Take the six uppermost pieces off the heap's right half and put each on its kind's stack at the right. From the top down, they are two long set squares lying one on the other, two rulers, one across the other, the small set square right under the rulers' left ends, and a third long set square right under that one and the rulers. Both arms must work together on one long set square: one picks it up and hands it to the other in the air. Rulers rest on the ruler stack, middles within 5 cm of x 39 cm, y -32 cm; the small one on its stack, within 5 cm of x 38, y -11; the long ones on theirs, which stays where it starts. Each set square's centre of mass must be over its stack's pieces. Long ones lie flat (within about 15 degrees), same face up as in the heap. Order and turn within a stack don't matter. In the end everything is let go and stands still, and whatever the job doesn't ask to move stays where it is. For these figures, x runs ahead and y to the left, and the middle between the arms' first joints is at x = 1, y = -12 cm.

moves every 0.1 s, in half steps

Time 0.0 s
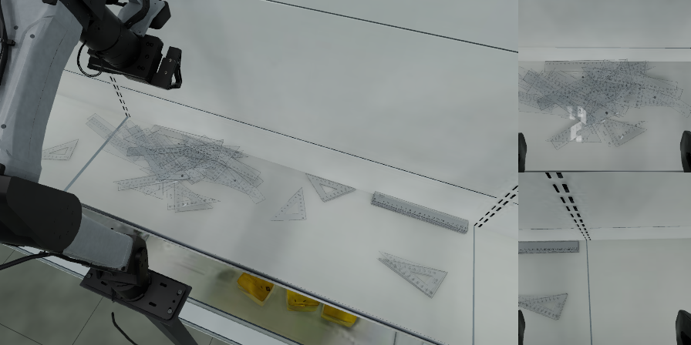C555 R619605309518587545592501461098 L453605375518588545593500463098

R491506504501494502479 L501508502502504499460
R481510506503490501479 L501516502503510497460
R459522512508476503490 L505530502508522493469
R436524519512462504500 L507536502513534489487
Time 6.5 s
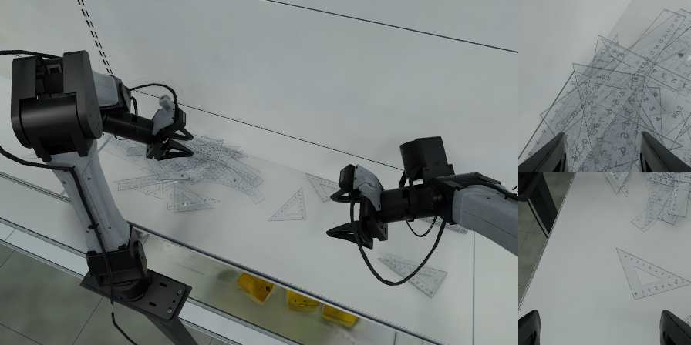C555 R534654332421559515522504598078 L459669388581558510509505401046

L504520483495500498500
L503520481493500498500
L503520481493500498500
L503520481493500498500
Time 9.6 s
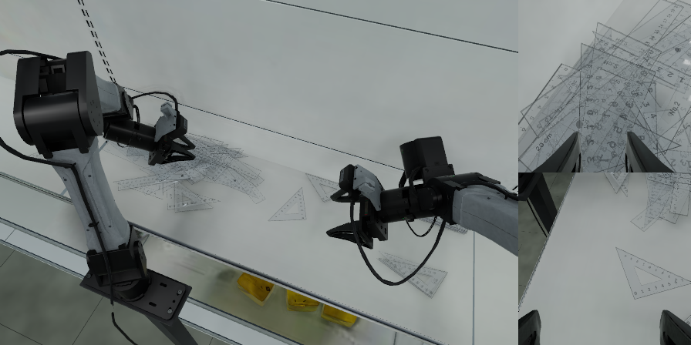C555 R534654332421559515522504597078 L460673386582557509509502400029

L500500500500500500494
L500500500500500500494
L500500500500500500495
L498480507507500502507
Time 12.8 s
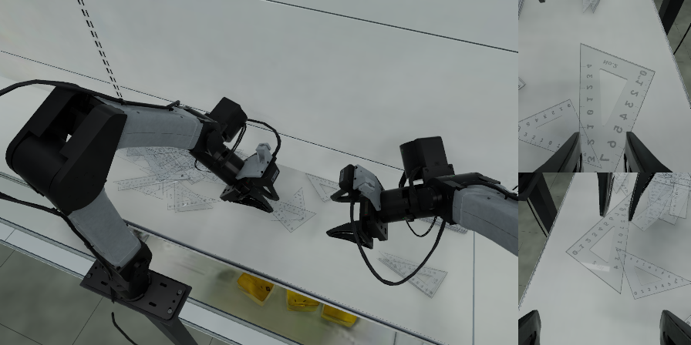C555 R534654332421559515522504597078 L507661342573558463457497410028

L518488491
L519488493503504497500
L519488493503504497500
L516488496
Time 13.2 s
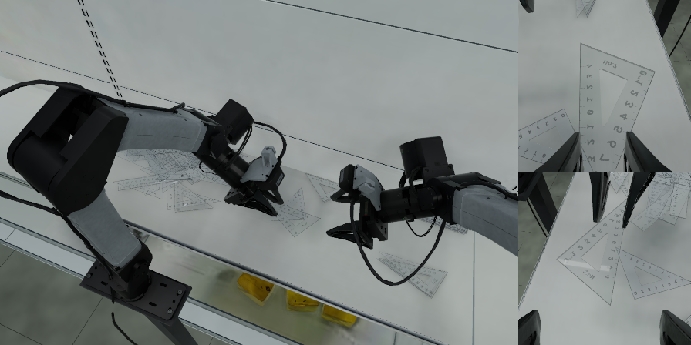C555 R534654332421559515522504597078 L509661340572558461454497411028

L511488500
L509488505
L509488505
L509488505
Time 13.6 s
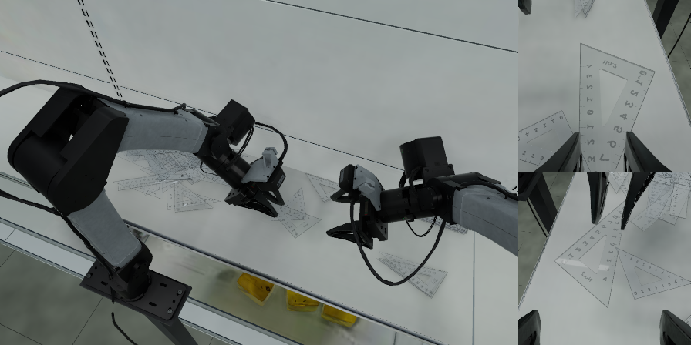C555 R534654332421559515522504597078 L510661339572558461454497411028

L509488505
L507488506
L506490504
L506490504
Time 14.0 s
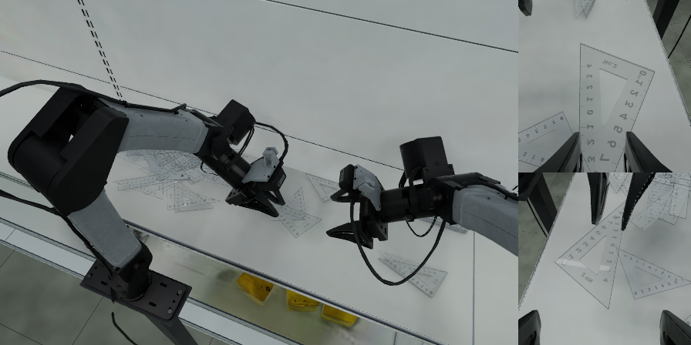C555 R534654332421559515522504597078 L510661339572558461454497411028

L506490504
L504490505
L503492503
L501494502
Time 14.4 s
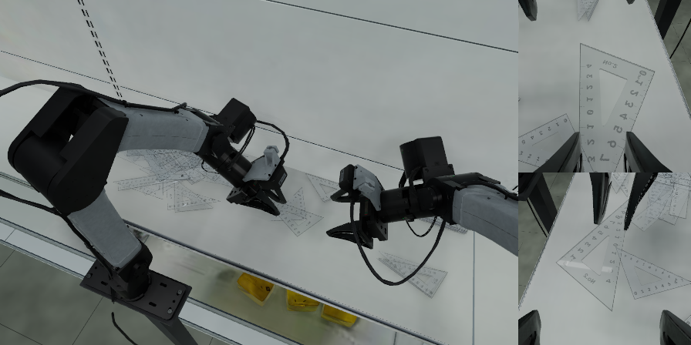C555 R534654332421559515522504597078 L511660340572558462454498411028

L500496500
L500496500
L500496500
L500496500
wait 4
R487506499502506499500
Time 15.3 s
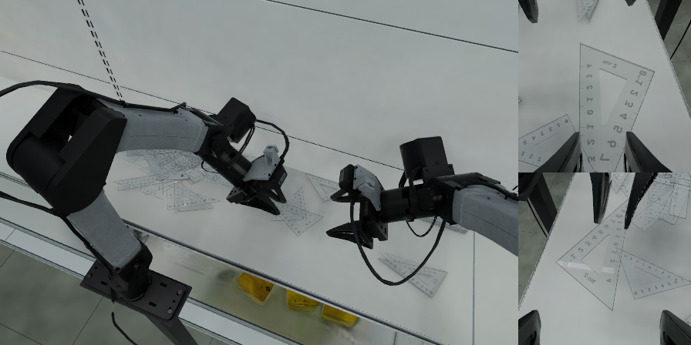C555 R534654332421559516522503598078 L511660340572558462454498411028

R475512497502514499500
R461524483497522499500
R460538475488528498500
R467544476482532498500
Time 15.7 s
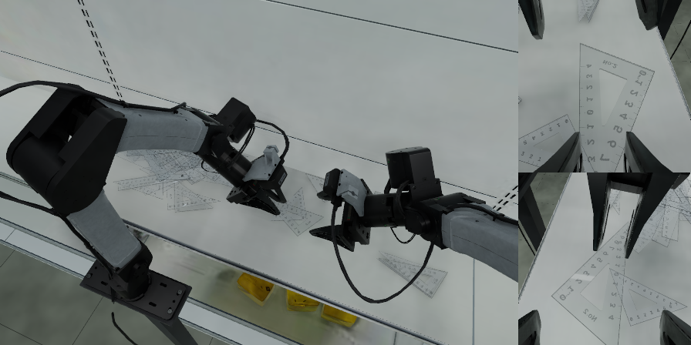C555 R525654332421555526527494596078 L511660340572558462454498411028

R485540484481528497500
R493536492481524497500
R491530499488518496500
R488528498490514497500
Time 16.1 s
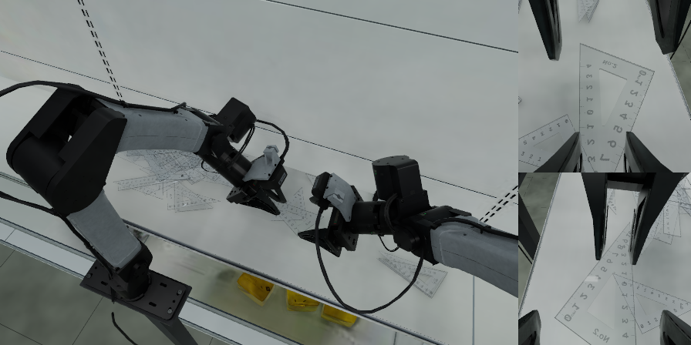C555 R522656332423556531535497593078 L511660340572557462454498411028

R492534497490512496500
R496538495488510496500
R495540498488508496500
R495542498488506496500
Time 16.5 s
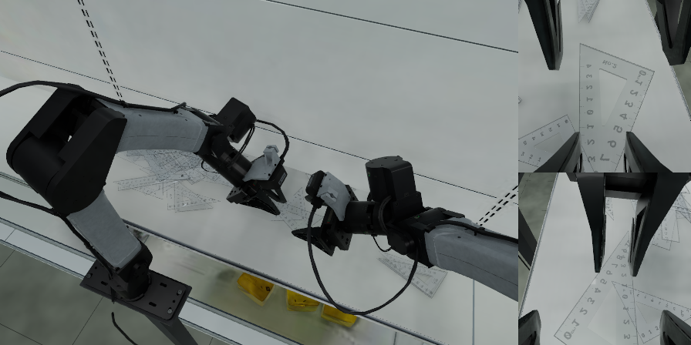C555 R519656332424556533538497593078 L511660340572557462454498411028

R495542498490506496500
R499536498490506496500
R503532497491506495500
R505532496491504495500
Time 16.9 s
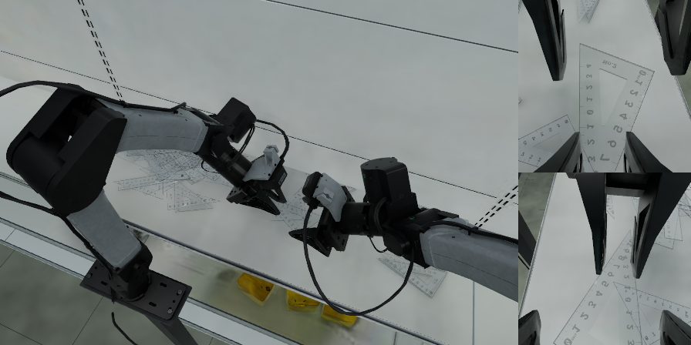C555 R518657333424556533539498592078 L511660340572557462454498411028

R505532496490504497500
R505532496490504497500
R505528496492504497500
R504520494495502498500
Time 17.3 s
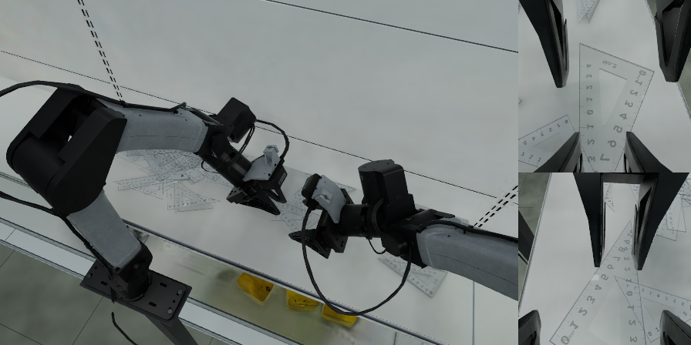C555 R519660332425558532540500592078 L511660340572557462454498411028

R502512495
R501506497
hold
hold
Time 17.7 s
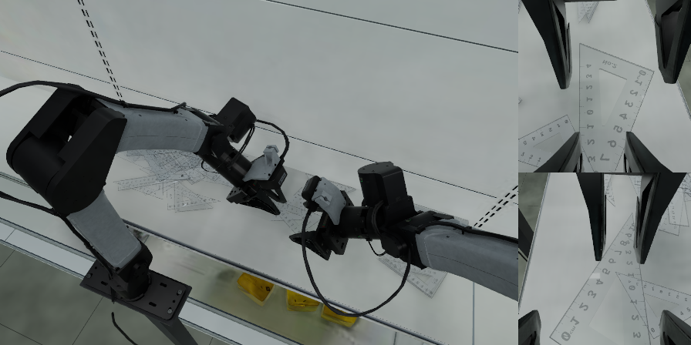C555 R519661332426559532540501592078 L511660340572557462454498411028

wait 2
R500500500500500500495
R500498500500500500495
R500498500500500500494
R500498500500500500494
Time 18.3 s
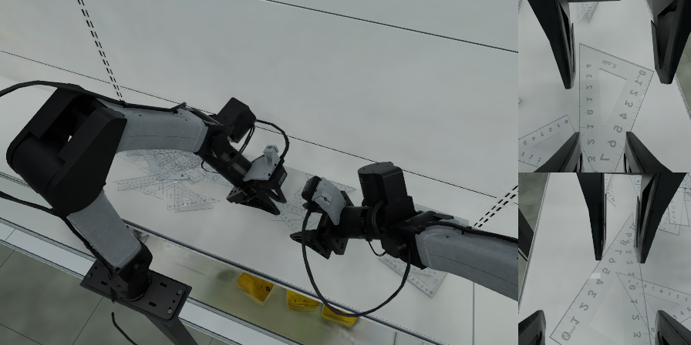C555 R519661332426559532540501592070 L511660340572557462454498411028

R500498500500500500494
R500498500500500500494
R500498500500500500494
R500498500500500500494
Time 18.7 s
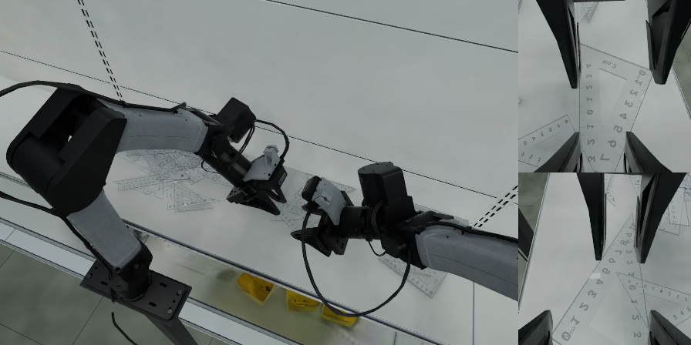C555 R519661332426559532540501592062 L511660340572557462454498411028

R500498500500500500494
R500498500500500500494
R500498500500500500495
R500498500500500500495
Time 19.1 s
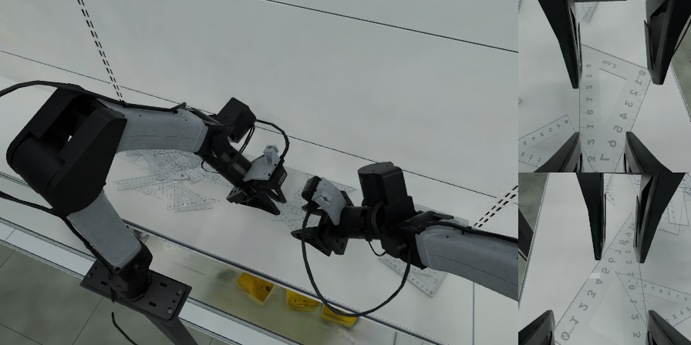C555 R519661332426559532540501591060 L511660340572557462454498411028

R500498500500500500507 L500500500500500500540
L500500500500500500540
R499496503 L500500500500500500524
R499496503 L500500500500500500505
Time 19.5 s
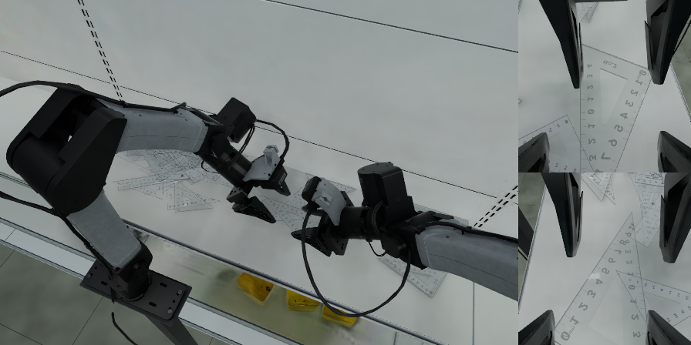C555 R519661332426559532540501591060 L511660340572557462454498411070

R499496503
R499496503
R499496503
R499496503
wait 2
L488498507
L475494514
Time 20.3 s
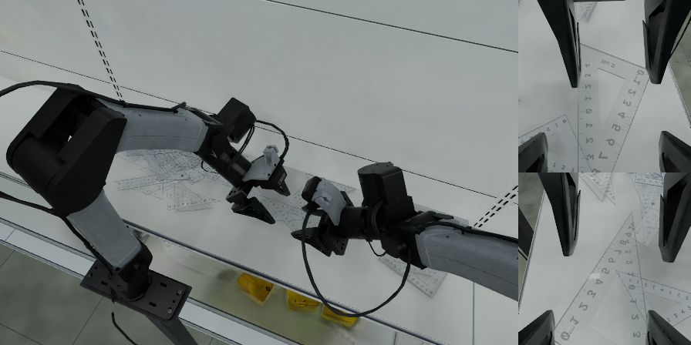C555 R519661332426559532540501591060 L510660339572558461454496411071

R509496496 L455488528
R520496492 L440486543505498496500
R524496490 L448488542509500494500
R548496479 L453496544510496494500
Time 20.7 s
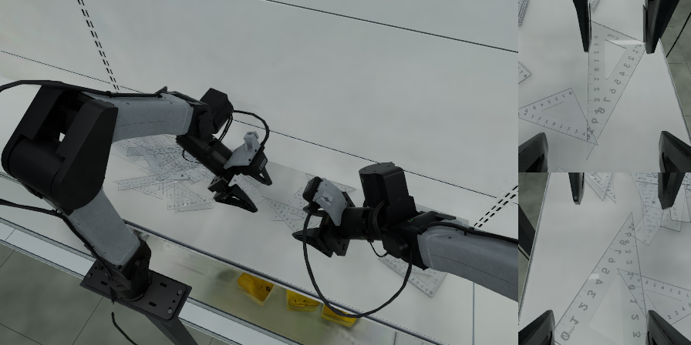C555 R520661331426560532541502591060 L501657344573558462458494409071

R572500469503502501500 L455500550509492494500
R577502465 L455504548505488496500
R573500462505500502500 L461508548501484497500
R576502459505500502500 L465512548499480498500
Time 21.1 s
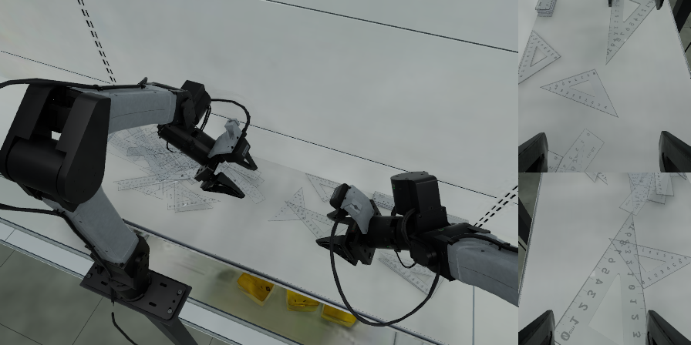C555 R533661327428560534545503589060 L494655353577557472467499406071

R582504457505500502500 L464512551497476499500
R554500468505498502500 L475512534496482500500
R552500469507498502500 L475514536494480500500
R561504463505498502500 L473514541492476501500
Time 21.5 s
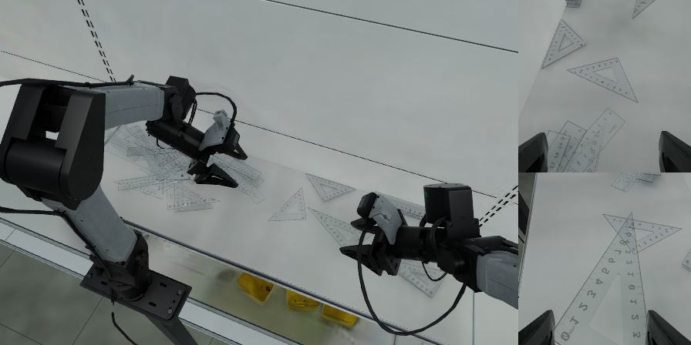C555 R544661323429560537548503588060 L489655360580557482477501403071

R578506458505502502500 L465516548490470502500
R548502470508498503500 L474516532488480503500
R546500469510496503500 L475518529487480501500
R556502463508496503500 L474518536490476502500
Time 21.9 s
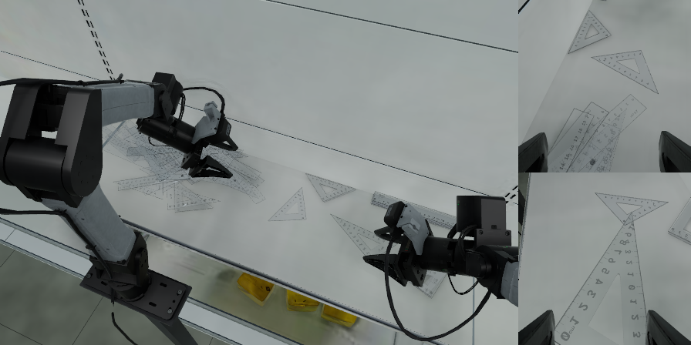C555 R555662318431561539552505586060 L485655367582556491489501401071

R574504460508500503500 L467518547490472502500
R547500471513496501500 L475518529487480501500
R545498473515494500500 L481526527487482501500
R554500468513496501500 L485532532490484502500
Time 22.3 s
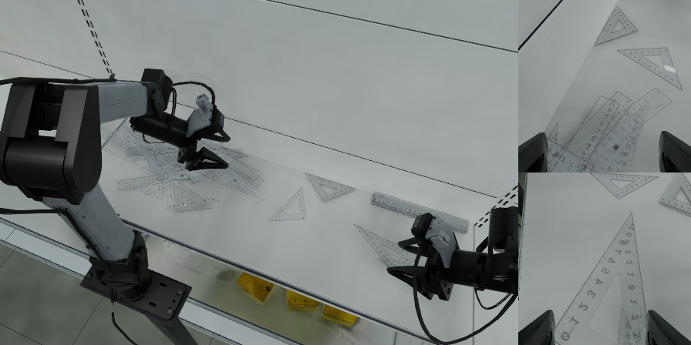C555 R565663312431561540555507584060 L482656373583556500499502400071

R570500470513500501500 L483536533487482501500
R567506480519496499500 L487544531486484501500
R561508491521494498500 L491546527488486503500
R552510495522494496500 L493548520486490503500
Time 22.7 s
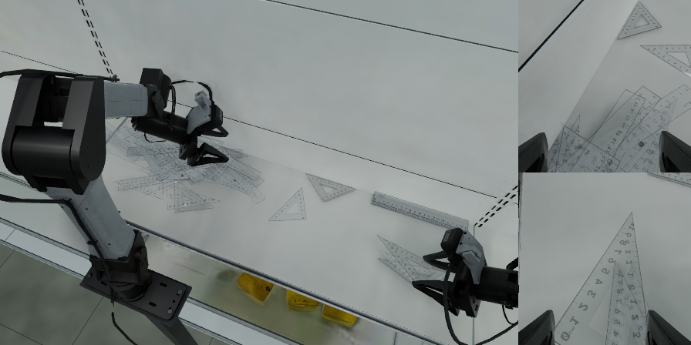C555 R576666307432561541557508582060 L481659379583555505505502400071

R532504500520492496500 L493540509486492503500
R523508504518494497500 L494540507488494503500
R519512505514496499500 L495536509491496504500
R519516503509498501500 L495538504489496504500
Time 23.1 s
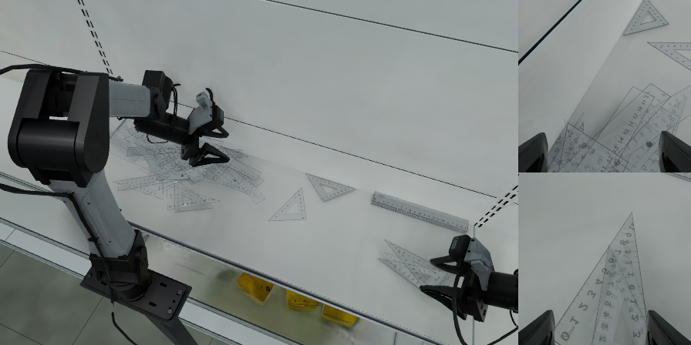C555 R579668307432560542555505583060 L482662381583555505507499400071

R516514502509498501500 L496536506491496504500
R517512504509498501500 L497532508493496505500
R515508505511500500500 L497532503493498505500
R516508507509500501500 L497532503493498505500
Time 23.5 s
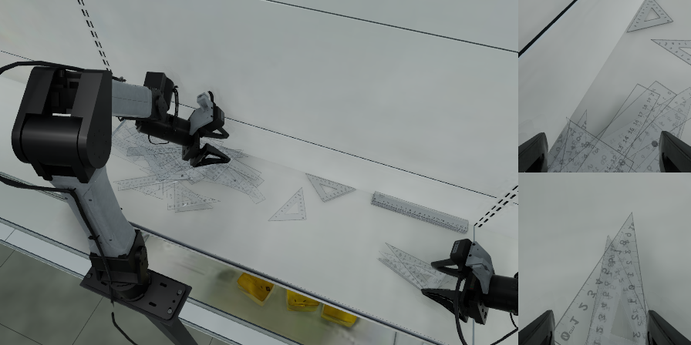C555 R581671306431560542554504584060 L482663382583555506507499400071

R515508505509500501500 L498532505493498505500
R515510505507500502500 L498532505493498505500
R513504506509500501500 L497530503493498505500
R509500507509502501500 L496526501493498505500
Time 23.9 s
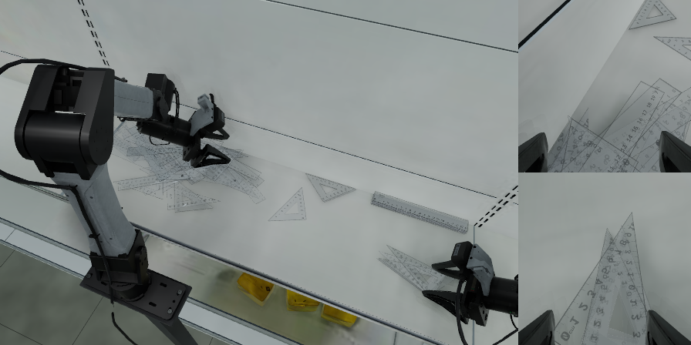C555 R582673306431559541554504584060 L482665382583555506508499400071

R509498507508502499500 L496524501493498505500
R507498506507502502500 L496522501493498505500
R506496504 L496522501493498505500
R506496504 L496522501493498505500
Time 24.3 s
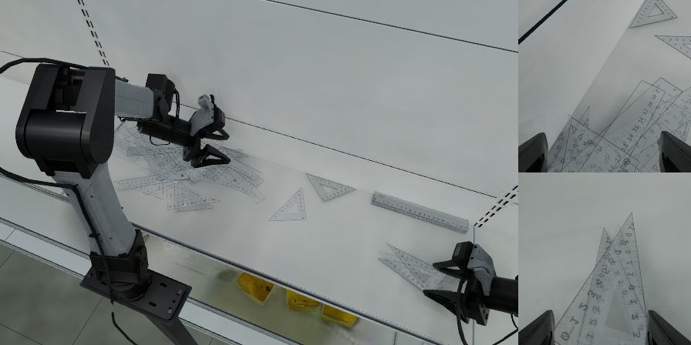C555 R582673306431559542554503584060 L482666382583556505508498400071

R503498503 L496520500495498504500
L498512501
L500506500
hold
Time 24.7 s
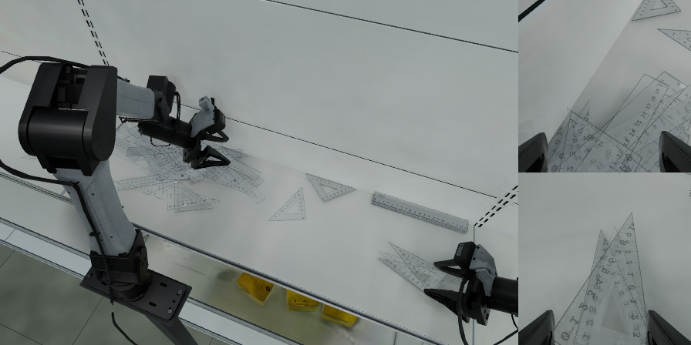C555 R583673307431558544554501584060 L481667383582557505509496400071

hold
hold
hold
R499506498 L500506494
R499510498 L499512492
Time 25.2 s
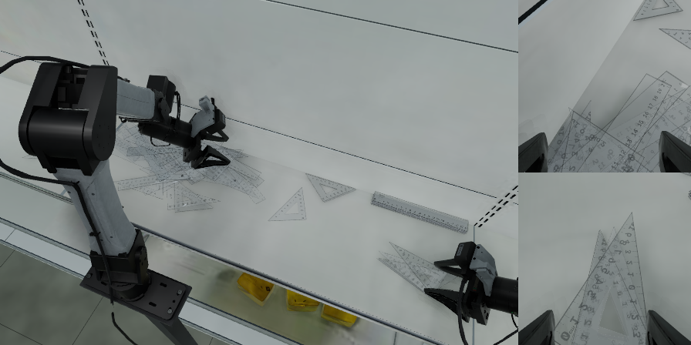C555 R583673307431558544555500584060 L481667383582557506509498400071

R497516497 L500520489
R496518495 L501528487
R493514492 L500524485
R489514489494500502500 L501522487494500500500
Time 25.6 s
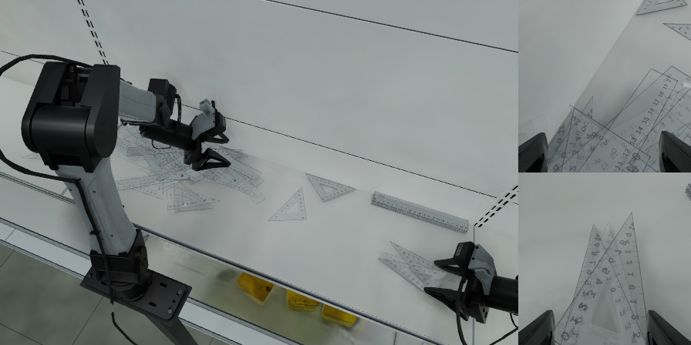C555 R584674308432558545555499584060 L481670384582557506509498400071

R489514489494500502500 L504522488
R489514487493500503500 L504524488
R488514485493500505500 L505524485494502500500
R488516485493500503500 L506524487
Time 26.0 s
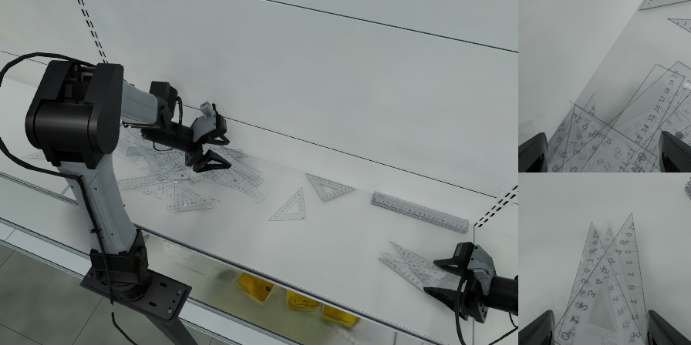C555 R584675308432558545555498584060 L481672384582557506509498400071

R488514485493500503500 L506518487
R489510487493500503500 L504512488
R489510487493500503500 L503508486
R489508487493500503500 L504508488
R489508487493500503500 L503508486
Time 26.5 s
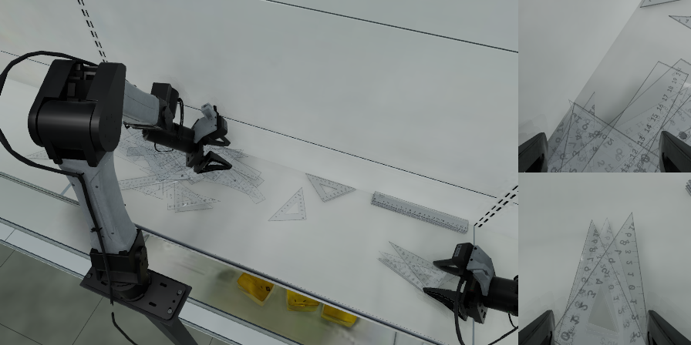C555 R584676308432558545555498584060 L482673384582557506509498400071

R489508487493500503500 L501508487
R489508489493500503500 L502506488
R493506492 L502504493
R496504495 L500502496
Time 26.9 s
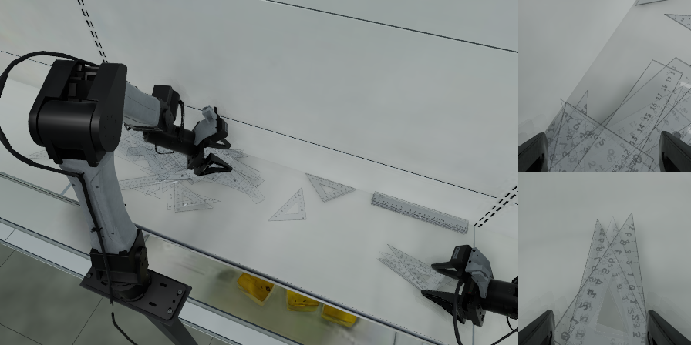C555 R583677307432558545555501583060 L482674383582557505508496400071

R499502496
hold
hold
hold
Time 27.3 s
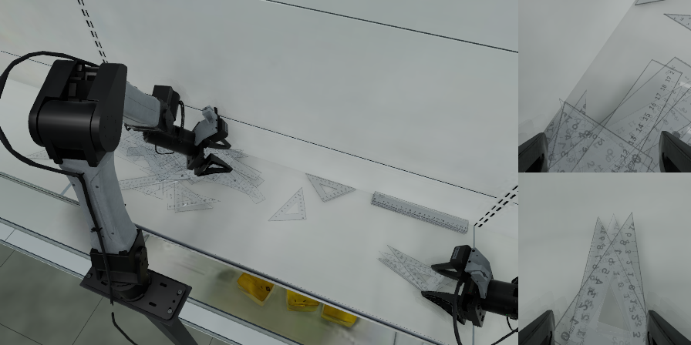C555 R583677307432558544555502583060 L482674383582557505508496400071

hold
R500500500502500499515 L500500500500500500495
R500500500502500499515 L500498500499500498495
R500500500500500500508 L500500500499500498494
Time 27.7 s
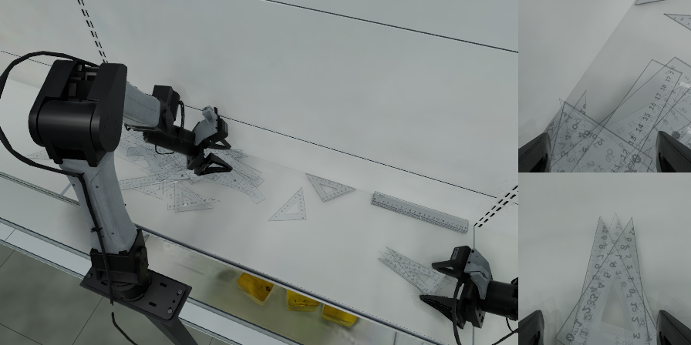C555 R583677307432558544555502583074 L482674383582557505508496400066

L500498500500500500494
L500498500500500500494
L500498500500500500494
L500498500500500500494
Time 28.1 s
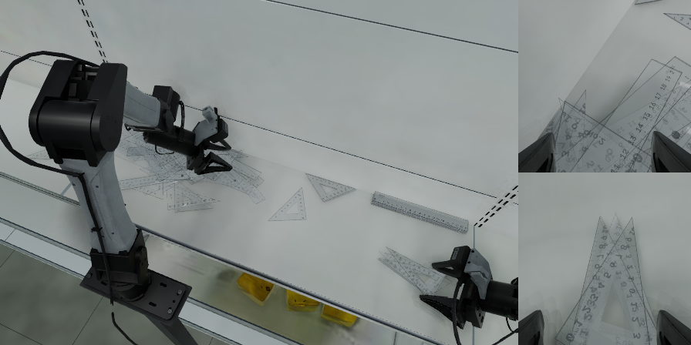C555 R583677307432558544555502583074 L482674383582557505508496400061

L500498500500500500495
R509484512509500494500 L501482502506500500495
R520470522515500488500 L502464506513500499507
R511444513511500489500 L496438489510500498500
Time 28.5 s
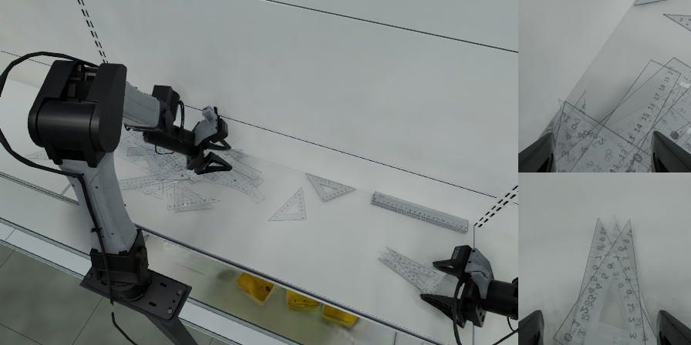C555 R583675307432559545555500583074 L482673382582557505508496400061

R505422502506500493500 L489414477506500500500
R511430496503500497500 L502418478506500500500
R525450497505500496500 L518432486510502498500
R536466499507502495500 L539446480507502497500
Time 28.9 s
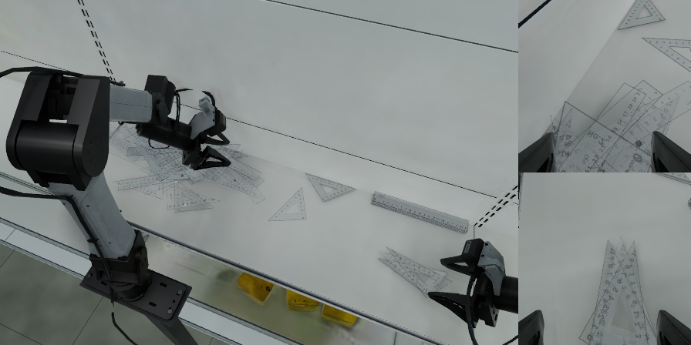C555 R583666304431558543556505583074 L483662377582557504507497400061

R542472498508504493500 L558454466502502499500
R541476501510504492500 L560460461
R543478500508504493500 L560474461498496501500
R546478501506506493500 L562488460496496500500
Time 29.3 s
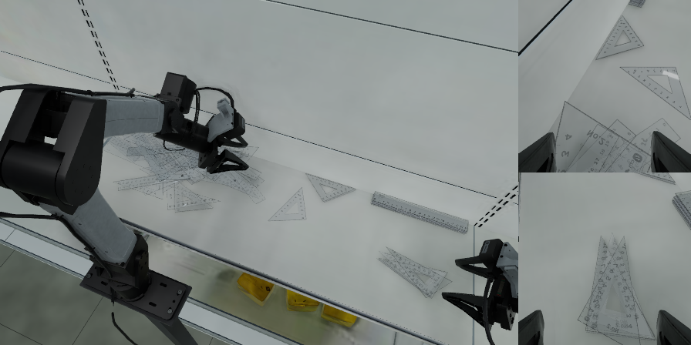C555 R588662303433558546559504580074 L494658370583556502503499400061

R549478500506508493500 L564496455494496500500
R537486500506504493500 L540496471494494502500
R538488504506506493500 L541494473496494501500
R542490507504508494500 L551492471
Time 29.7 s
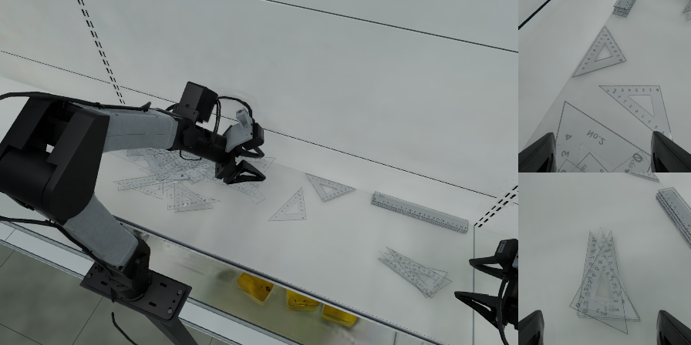C555 R593661303435558550563503578074 L503659364583555499501497400061

R548488507502514495500 L566492459502498499500
R537490507502510495500 L543492472
R536490505500510496500 L541494477499492503500
R542490507500512496500 L550492474503494501500
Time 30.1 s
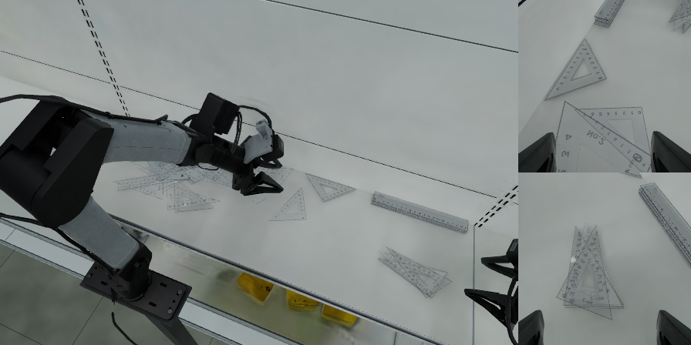C555 R597660303439558554567501574074 L512659356583556497498496400061

R548490507500516496500 L565492463
R537492507499514498500 L543494479502494499500
R537492507499514498500 L542498481500492500500
R542490507499514498500 L552502475500494500500
